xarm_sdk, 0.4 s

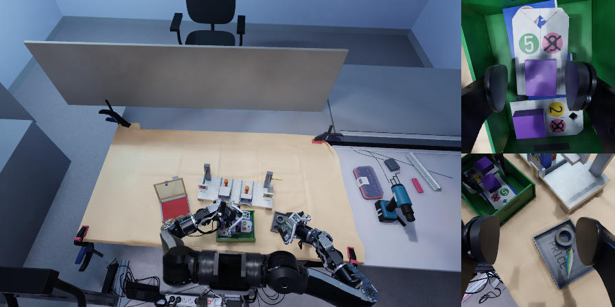R 245 -214 166, 57 63 -52, 74 -67 0, 75. L 266 -28 50, -1 -49 -87, -100 4 -1, 58. Camera -143 1 1255, 55 2 -83, 5 -100 1
right.set_servo_cartesian([245.1, -214.0, 166.4, 179.9, -58.4, 48.0])
right.set_gripper_position(713)
left.set_servo_cartesian([265.7, -27.5, 49.7, -179.4, -29.4, -92.7])
left.set_gripper_position(551)

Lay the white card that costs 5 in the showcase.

right.set_servo_cartesian([245.0, -214.0, 166.3, 179.9, -58.3, 48.0])
right.set_gripper_position(724)
left.set_servo_cartesian([263.2, -30.4, 44.9, -179.6, -29.7, -93.0])
left.set_gripper_position(556)
